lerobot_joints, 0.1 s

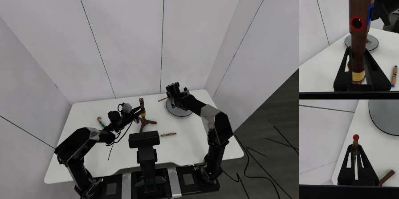R joints 26 106 -89 23 -18 88, 427 -185 191, 78 3 -62, -58 -32 -75, 9. L joints -40 105 -42 -63 -16 1, 343 7 206, 58 -82 -1, -82 -58 0, 21. Camera -122 -13 809, 66 -4 -75, -10 -99 -3
{"right_j1.pos": 25.7, "right_j2.pos": 106.1, "right_j3.pos": -89.0, "right_j4.pos": 23.0, "right_j5.pos": -17.6, "right_j6.pos": 87.5, "right_grip.pos": 10, "left_j1.pos": -39.5, "left_j2.pos": 104.7, "left_j3.pos": -42.4, "left_j4.pos": -62.7, "left_j5.pos": -15.6, "left_j6.pos": 0.8, "left_grip.pos": 22}

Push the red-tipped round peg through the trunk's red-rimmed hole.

{"right_j1.pos": 30.9, "right_j2.pos": 99.7, "right_j3.pos": -83.3, "right_j4.pos": 17.1, "right_j5.pos": -17.7, "right_j6.pos": 93.0, "right_grip.pos": 0, "left_j1.pos": -39.5, "left_j2.pos": 104.7, "left_j3.pos": -42.4, "left_j4.pos": -62.7, "left_j5.pos": -15.6, "left_j6.pos": 0.8, "left_grip.pos": 0}
